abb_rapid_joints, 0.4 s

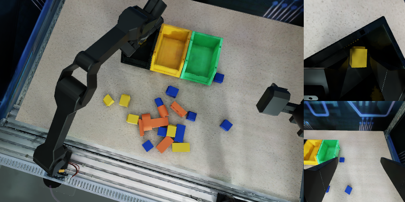R joints 0 70 74 -45 -1 0, 352 -302 289, 75 3 -66, 2 -100 -2, 86. L joints -22 144 128 -57 -18 -79, 535 150 44, 38 17 -91, 82 -53 24, 44. Camera 150 0 750, 19 5 -98, 26 -97 0
T_ROB_R: MoveAbsJ [0.3,70.1,74.0,-44.9,-1.3,0.0], vmax, fine, tool0;
T_ROB_R: g_MoveTo 86.0;
T_ROB_L: MoveAbsJ [-21.7,143.9,128.0,-56.6,-17.5,-78.7], vmax, fine, tool0;
T_ROB_L: g_MoveTo 44.0;

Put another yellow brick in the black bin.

T_ROB_L: MoveAbsJ [-22.4,137.5,124.7,-57.0,-17.6,-78.6], vmax, fine, tool0;
T_ROB_L: g_MoveTo 40.0;
